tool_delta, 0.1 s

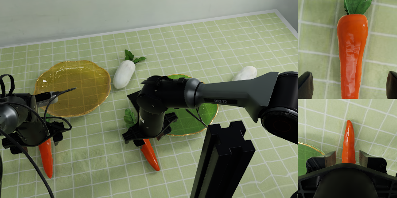R -2 687 449, -5 99 15, -89 2 -46, 49. L -285 689 435, -9 97 22, 94 1 35, 69. Camera 757, 0 76 65, 100 0 0

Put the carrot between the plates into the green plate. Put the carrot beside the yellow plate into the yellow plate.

R500501517500500500512 L501502516500500501501
